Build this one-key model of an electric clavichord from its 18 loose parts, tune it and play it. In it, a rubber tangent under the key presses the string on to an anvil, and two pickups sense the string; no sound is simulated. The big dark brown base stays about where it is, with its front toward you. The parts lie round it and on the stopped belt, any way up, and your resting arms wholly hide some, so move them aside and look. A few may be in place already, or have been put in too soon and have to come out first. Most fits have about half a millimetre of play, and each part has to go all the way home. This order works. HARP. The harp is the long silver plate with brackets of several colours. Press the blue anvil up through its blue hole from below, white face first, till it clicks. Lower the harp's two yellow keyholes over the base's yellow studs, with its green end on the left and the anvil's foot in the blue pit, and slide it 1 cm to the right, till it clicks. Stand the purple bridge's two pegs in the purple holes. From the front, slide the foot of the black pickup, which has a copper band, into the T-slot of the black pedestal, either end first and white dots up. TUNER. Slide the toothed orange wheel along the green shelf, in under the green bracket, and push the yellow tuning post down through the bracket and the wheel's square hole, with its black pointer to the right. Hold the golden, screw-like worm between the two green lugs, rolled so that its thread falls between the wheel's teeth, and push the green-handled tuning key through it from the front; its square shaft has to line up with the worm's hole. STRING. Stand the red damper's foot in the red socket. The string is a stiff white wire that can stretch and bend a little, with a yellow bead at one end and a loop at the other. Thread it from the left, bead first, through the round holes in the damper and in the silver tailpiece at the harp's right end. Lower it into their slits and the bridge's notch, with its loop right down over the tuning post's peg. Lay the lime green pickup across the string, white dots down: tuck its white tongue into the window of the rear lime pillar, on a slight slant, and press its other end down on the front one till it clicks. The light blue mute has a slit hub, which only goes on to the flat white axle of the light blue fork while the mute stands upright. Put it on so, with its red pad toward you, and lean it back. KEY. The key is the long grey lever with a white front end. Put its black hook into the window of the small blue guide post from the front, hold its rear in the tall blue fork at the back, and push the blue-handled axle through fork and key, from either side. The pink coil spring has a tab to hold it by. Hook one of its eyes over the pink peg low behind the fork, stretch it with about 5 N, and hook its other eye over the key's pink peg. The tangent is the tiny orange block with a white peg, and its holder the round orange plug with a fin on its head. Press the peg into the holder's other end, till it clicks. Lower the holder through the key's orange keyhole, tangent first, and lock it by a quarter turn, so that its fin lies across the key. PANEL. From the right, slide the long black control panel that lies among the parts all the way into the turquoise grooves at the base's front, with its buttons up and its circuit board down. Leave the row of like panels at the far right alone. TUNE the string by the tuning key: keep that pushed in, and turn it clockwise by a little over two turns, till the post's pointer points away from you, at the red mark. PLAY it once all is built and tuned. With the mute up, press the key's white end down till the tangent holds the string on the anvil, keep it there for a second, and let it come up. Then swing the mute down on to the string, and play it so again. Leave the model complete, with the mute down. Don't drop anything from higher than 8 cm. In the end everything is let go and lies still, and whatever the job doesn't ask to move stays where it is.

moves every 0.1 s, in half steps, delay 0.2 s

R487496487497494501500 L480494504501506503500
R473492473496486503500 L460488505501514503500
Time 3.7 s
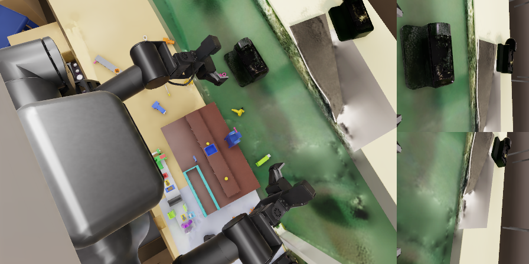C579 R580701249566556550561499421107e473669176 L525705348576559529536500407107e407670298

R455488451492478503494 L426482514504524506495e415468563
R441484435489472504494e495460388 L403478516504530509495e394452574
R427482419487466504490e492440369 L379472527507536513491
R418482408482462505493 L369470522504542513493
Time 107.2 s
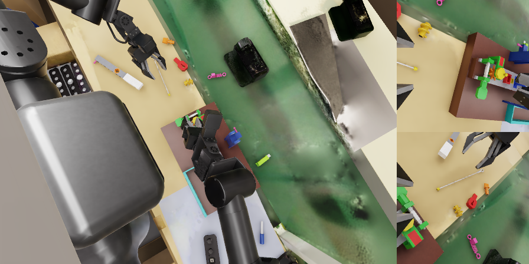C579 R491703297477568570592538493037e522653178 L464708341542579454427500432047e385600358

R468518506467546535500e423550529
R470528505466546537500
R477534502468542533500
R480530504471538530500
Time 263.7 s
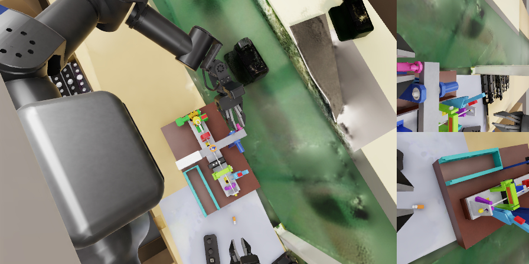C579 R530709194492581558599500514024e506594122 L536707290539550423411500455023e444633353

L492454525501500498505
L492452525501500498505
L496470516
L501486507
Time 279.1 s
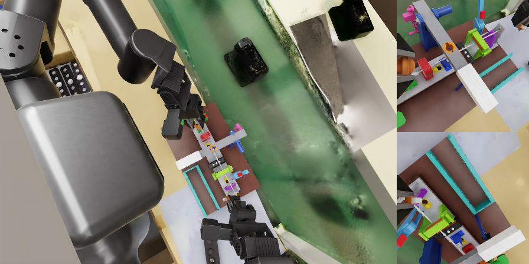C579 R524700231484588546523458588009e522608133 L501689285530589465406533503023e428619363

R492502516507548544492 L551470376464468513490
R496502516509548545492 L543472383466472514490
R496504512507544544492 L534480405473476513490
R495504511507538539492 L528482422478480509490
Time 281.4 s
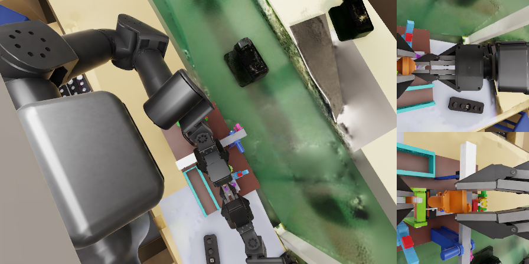C579 R520700240473566570590492542009e521613133 L516680246533576444409509459023e452650335

R499498511
R501496507
hold
hold
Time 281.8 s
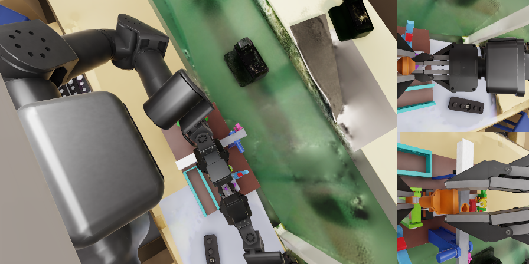C579 R519700243474567569591493542009e522614134 L516680246533576444409509459023e452650335

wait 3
R500498500
R500494500
R497492501
R498494499
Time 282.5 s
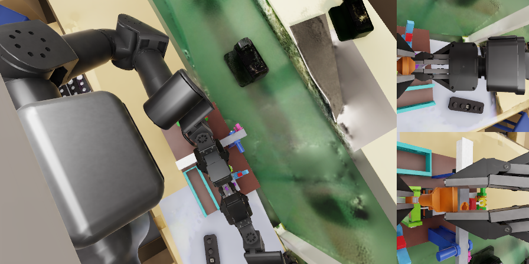C579 R519700243474567569591492541009e522614134 L516680246533576444409509459023e452650335

R500494500
R500494500
R497494501
R498496499
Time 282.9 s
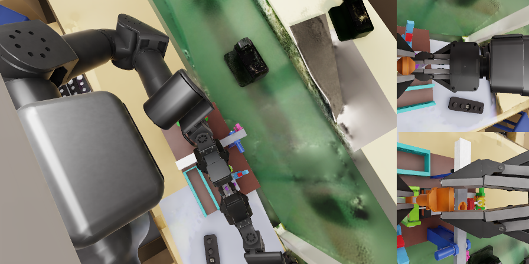C579 R519699243474567569591492541009e522613134 L516680246533576444409509459023e452650335

hold
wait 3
R499494502
R498492504
R497492505
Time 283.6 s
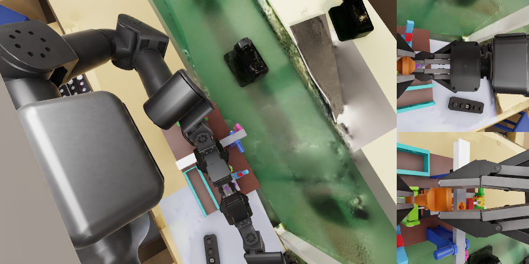C579 R519698243474567569591492541009e522613134 L516680246533576444409509459023e452650335

R497490505503498499492
R496488507
R494488508
R495488506
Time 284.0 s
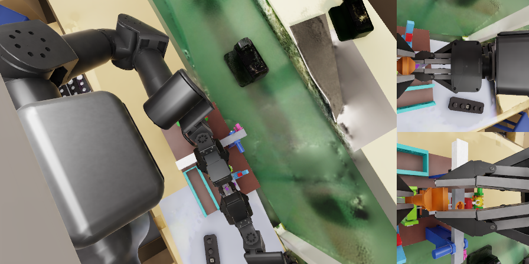C579 R519697244474567569591492541009e522612134 L516680246533576444409509459023e452650335

R494488508
R496488509
R496490509
R496490509
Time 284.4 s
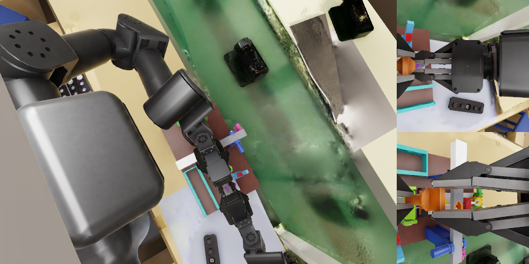C579 R519696244475568569591492541009e521612134 L516680246533576444409509459023e452650335

R494490508
R494490508
R494490508
R494492508
R494492508
R494492508
R494492508
R497496505
R499498502500500500492
R499498502500500500516
R497498501500500500516
R497500501500500500513
R502506496
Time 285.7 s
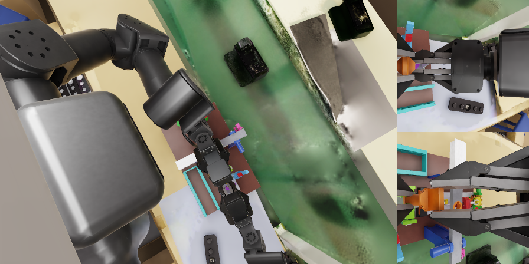C579 R518695244474567569591492542015e522612134 L517680246533576444409509459023e452650335

R504508496
R504508496
R504506496
R507508486
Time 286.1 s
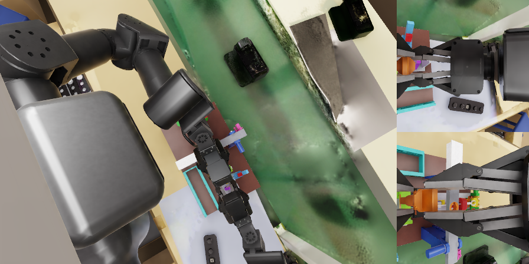C579 R518695245474567570590492542023e522612134 L517680246533576444409509459023e452650335

R511510479
R510512476
R504510484
R502508487
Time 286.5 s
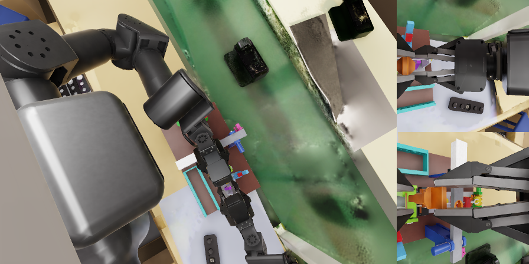C579 R520696243475567570591491541023e521611133 L516680246533576444409509459023e451650335

R504506487
R506508483
R506508483
R504508484
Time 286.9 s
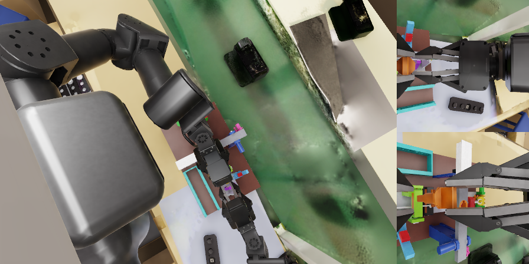C579 R521697240475567570591491541023e521610132 L516680246533576444409509459023e451650335

R501506489
R499504493
R497502496
R499504497
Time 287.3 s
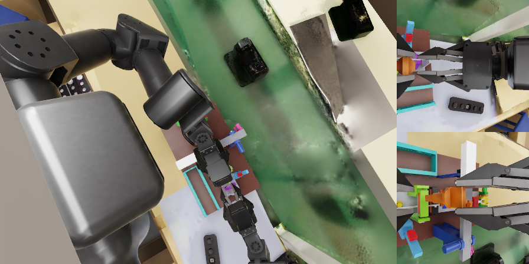C579 R522698238475567570591491541023e520610132 L516680246533576444409509459023e451650335

R499504497
R497502496
hold
hold
hold
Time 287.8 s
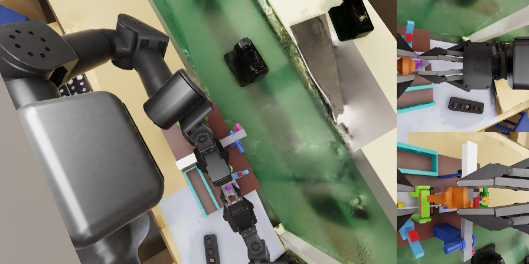C579 R522698238475568569591492541023e520609132 L516680246533576444409509459023e451650335

R503504481497502501500 L497502514501498503490
R506508465496506500500 L495504529504498506490
R514518436491512500500 L493508555507496508490
R518522415488518501500 L492508570509496509490
R522530393483522503500 L491510581511496510490
R523532382481522502500 L491508581513496511490e488454550
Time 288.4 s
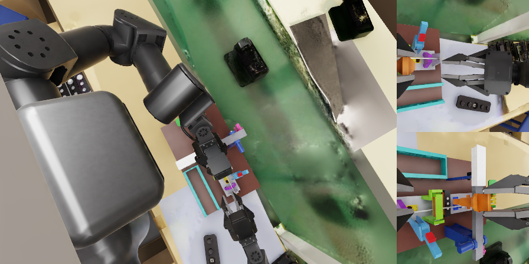C579 R523700229478570568593493537023e517605129 L514682253529580447409505458023e450648338

R525530387483522503500 L495506569512496508490e491454545
R521528394486520502500 L501504561509494504490
R518522415487516500500 L498504539504496504490
R514518431488514501500 L498502526
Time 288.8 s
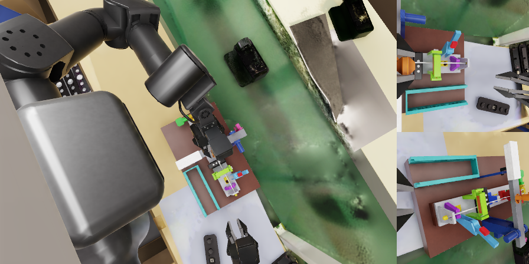C579 R527705208486577563597498523023e512596125 L512684266524585453410501456023e448641347

R511512456493510501500 L503498513e504478515
R507510468496506500500 L503500508e507480513
R505504485 L505498507
R504502493 L503498504
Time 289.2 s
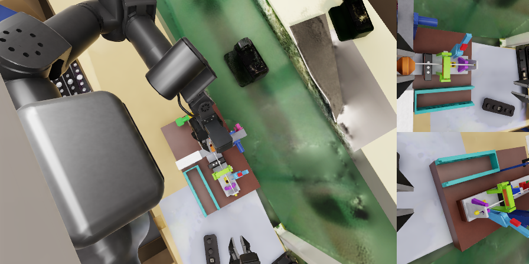C579 R530708196491581558599500516023e510592124 L511685270523586454411500455023e446637350

hold
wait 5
L500506500
L500512500
L497512501
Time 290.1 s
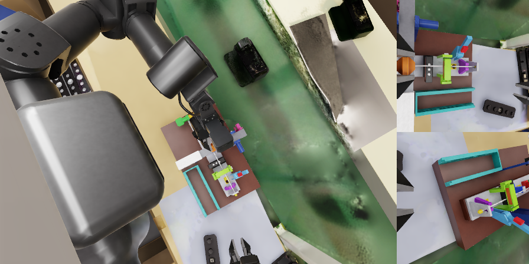C579 R530709195491581558599500515023e509592124 L512685271523586455411501455023e446636350

L497510501
L500510500e506486505
L500510500e508484506
L502508505
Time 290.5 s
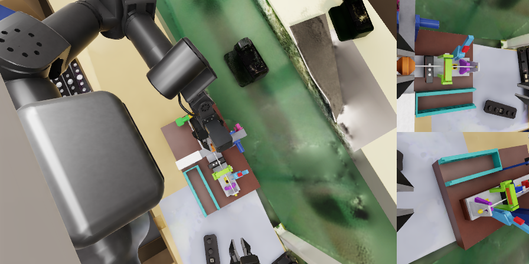C579 R530709195491581558599500515023e509592124 L511686271523586455411501455023e446636351

L499506502
L500506500
L502508501
L500512500e506490505
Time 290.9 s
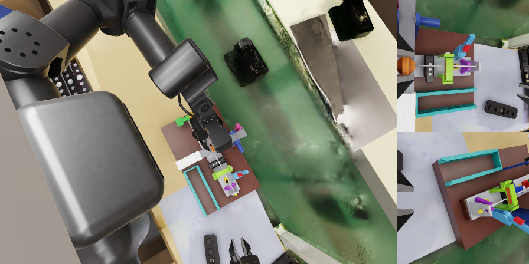C579 R530709195491581558599500515023e509592124 L511687271523586455411501455024e446634352

L497514501e506488505
L500516504
L501516503
L500516500
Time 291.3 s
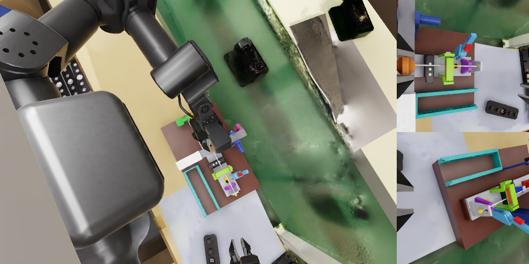C579 R530709195491581558599500515023e509592124 L511689271523586455411501455024e446633352

L500518500
L499518502
L499518502
L499518502
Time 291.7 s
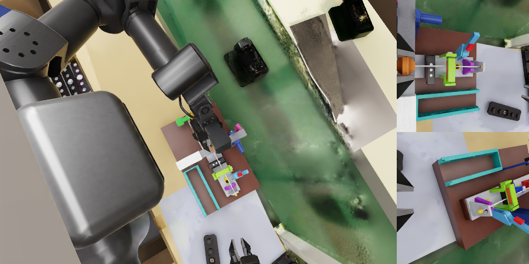C579 R530709195491581558599500515023e509592124 L512692271523586455411501455024e446633352

L499518502
L500518500e504496500
L500518500e504496500
L499514502
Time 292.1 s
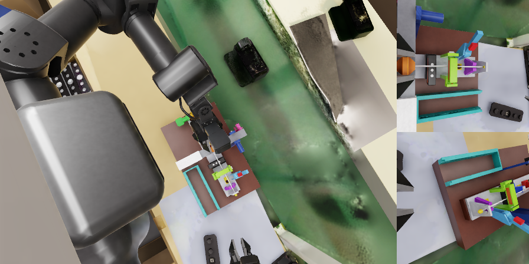C579 R530709195491581558599500515023e509592124 L512695271523586455411501455024e445634352

L499510502
L499508502
L500508500
L499506502
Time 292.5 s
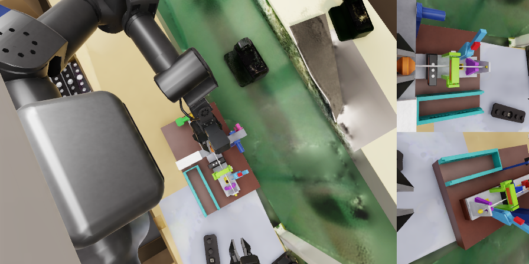C579 R530709195491581558599500515023e509592124 L512697271523586455411501455024e446633352

L499504502
hold
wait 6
L500502500502516501490
L500502500502534501490
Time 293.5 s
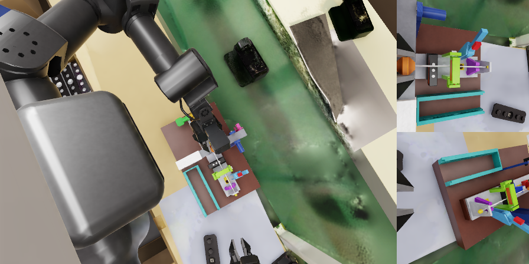C579 R530709195491581558599500515023e509592124 L512698271523586455411501455024e446633353

L501498503503540499490
L501498503501540498490
L501500503501540498490
L501502503503538499490
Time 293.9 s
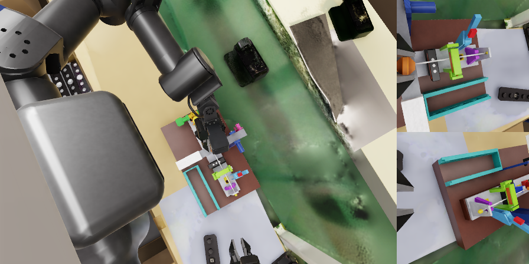C579 R530709195491581558599500515023e509592124 L512698271513586451403501477023e449628354

L502500501502538501490
L502500501502538501490
L502500501501538498490
L502502501501540498490
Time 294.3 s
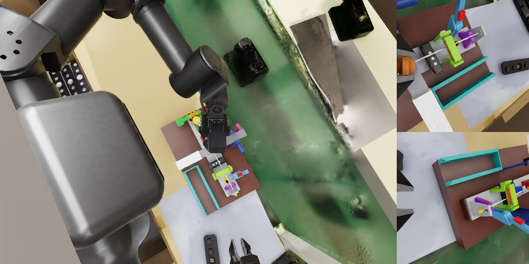C579 R530709195491581558599500515023e509592124 L512698271499586449400502505023e454622354

L504502502502540501490
L504502502502540501490
L504502502502538501490
L502502501503538499490
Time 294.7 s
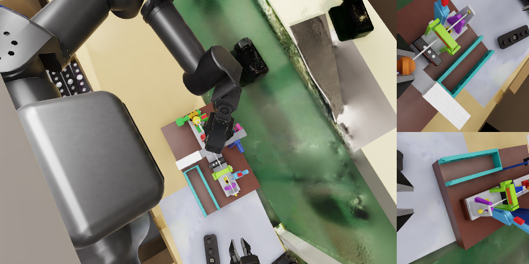C579 R530709195491581558599500515023e509592124 L512698271485586452406502534023e460620352

L502502501501538498490
L504502502500540500490
L504502502502540501490
L504502502503538499490
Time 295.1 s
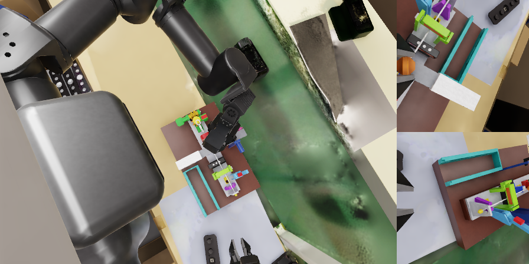C579 R530709195491581558599500515023e509592124 L512698271472586458419503559023e467620347

L504502502503538499490
L504502502503540499490
L504502502503540499490
L504502500503538499490
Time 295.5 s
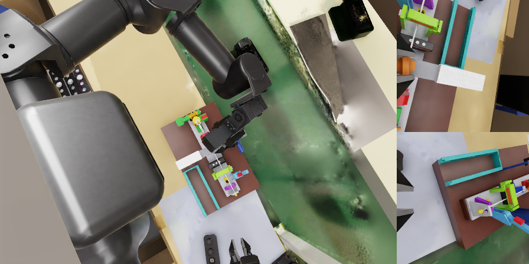C579 R530709195491581558599500515023e509592124 L512698271462587467439503579023e474620340

L504502500503522499490
L504502502503506499490
hold
hold
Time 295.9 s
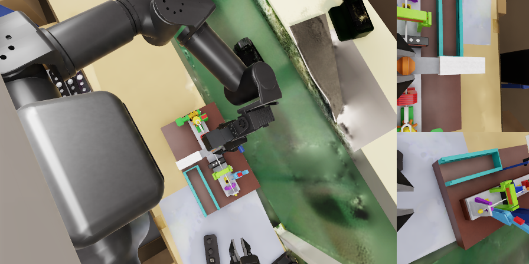C579 R530709195491581558599500515023e509592124 L512698271456587477457502590023e479621334

hold
L502500501500500500514
L502500501500500500512
L502500501500500500508
L500498496
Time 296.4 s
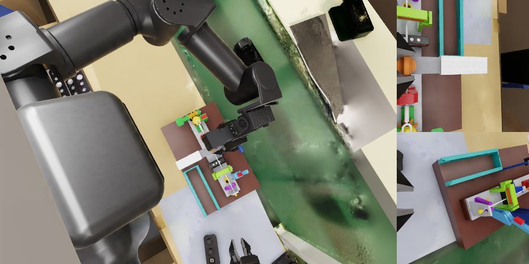C579 R530709195491581558599500515023e509592124 L512698271456587477457502590029e479621333

L499498497
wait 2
L504480500
L508460502
L514450507499500497505
L515450510501500498505
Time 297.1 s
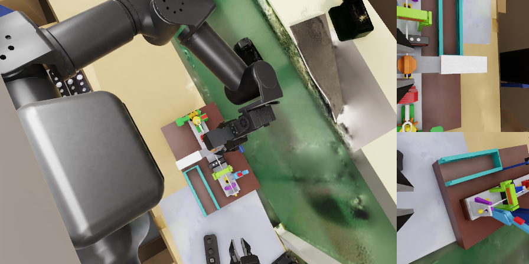C579 R530709195491581558599500515023e509592124 L512696271456587477457502590033e479620334

L510470507
L505490503
hold
hold
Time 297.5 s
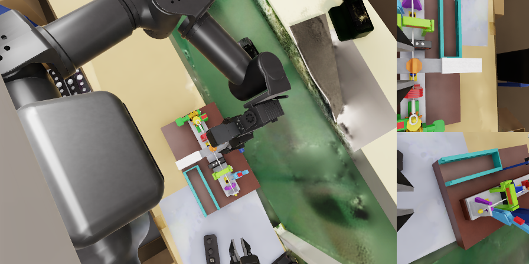C579 R530709195491581558599500515023e509592124 L514689272456587477457502590038e479616336

R492512485492500498500 L491504513498490499500
R485524468485502499500 L480508526497480501500
R468538448474502498500 L464514549497464501500
R458548432466500496500 L451518563496452503500
R454548435468500497523 L437524582496442504500
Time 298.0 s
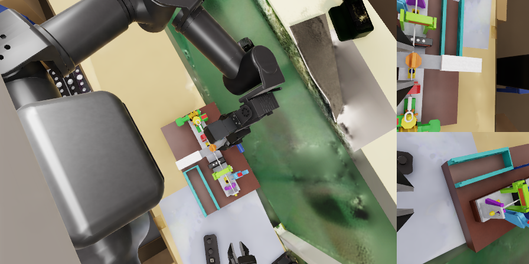C579 R529713189493586551599500513023e509591124 L512689275459587472448504585038e474616342

R460544442472500497523 L431526589494436504500
R466536452477500497537 L427528593494432504500
R469532460480500499525 L424528594494432504500
R470532462482500500530 L422528593496432504500
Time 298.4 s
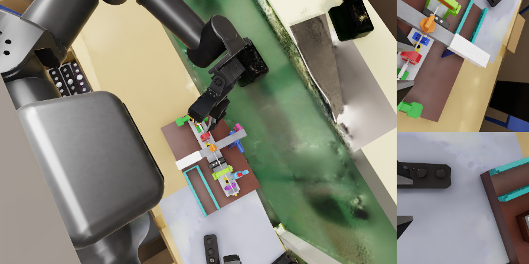C579 R522722175497595530599499513046e509592124 L501694291475585454417506556038e450614358

R470532462480500499519 L425528592496430504500
R469532460479500498513 L424526590493432505500
R469534460479500498500 L423528591493432505500
R474526471485500499500 L424530594494430504500
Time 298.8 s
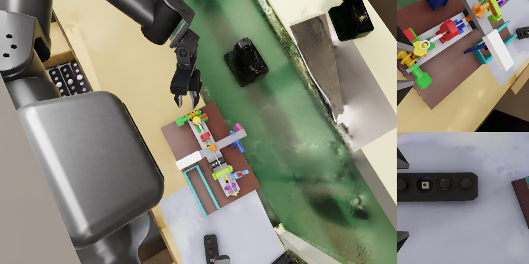C579 R517729165499599515599499512080e510595124 L488699309499582443401506510038e419611365

R480516486491500500500 L422530593494430504500
R490506493 L427528584495438506500
R495502502 L431526580495444506500
R497500505 L446520563496454503500
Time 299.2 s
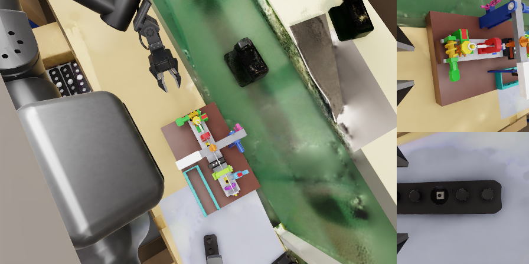C579 R513733159500600505599499512083e511598125 L475704327526579445408504462038e395605362

R498500504 L452520552498462504500
R497500505 L469512531498476504500
R497500505 L478510522498486504500
R498500504 L490504511500492500500
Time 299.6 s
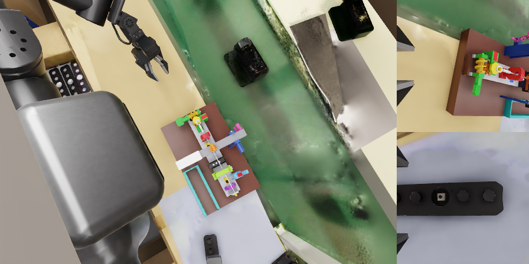C579 R513733159500600504599499512083e511599125 L466707339540579453424501436038e386601358

L496504504
L498502499
L498500499
hold
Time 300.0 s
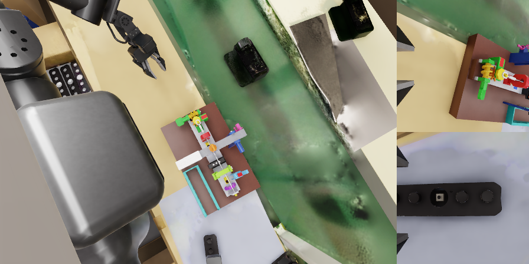C579 R513733159500600505599499512083e511599125 L464708342542579455427501432038e385600358

R501516503500498500486
R500528504500498500486
R501530503500498500490
R500518500
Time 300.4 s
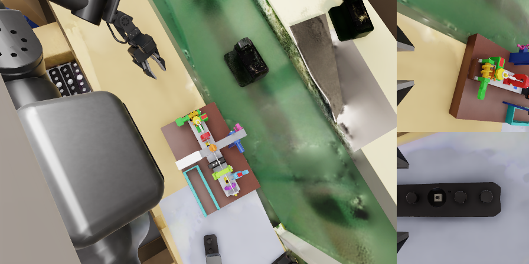C579 R513735160500600505599500512076e512600125 L464708341542579455427500432038e385600358

R501516498500500500494
R501516498500500500494
R501518498500500500495
R501516498
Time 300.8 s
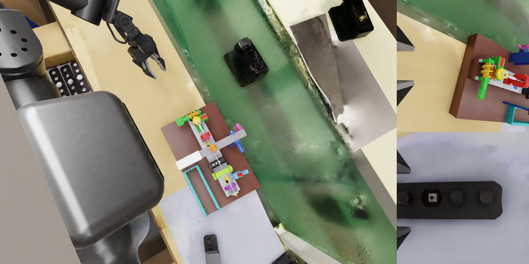C579 R512739161500600505599500513067e513604126 L464708341542579455427500432038e384600358

R502516496
R501512498
R501508498
R501506498
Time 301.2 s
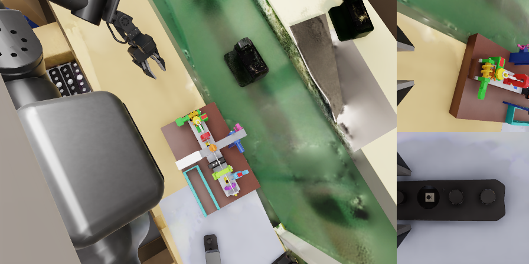C579 R512742161500600505599500513064e513607127 L464708341542579455427500432038e384600358

R502504496500500500473
R501502498500500500473
R502502496498500499481
R502502496498500499488
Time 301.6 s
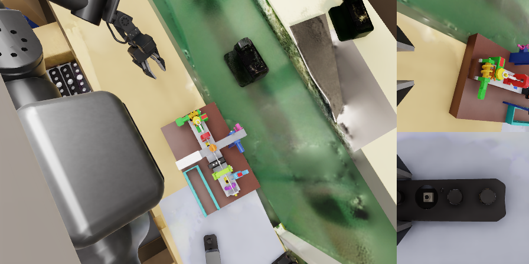C579 R512743161500600505599500513053e513608127 L464708341542579455427500432038e384600358

R501502498500500500488
R501500498500500500488
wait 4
R501486498
R501472498
R509458513498494499490
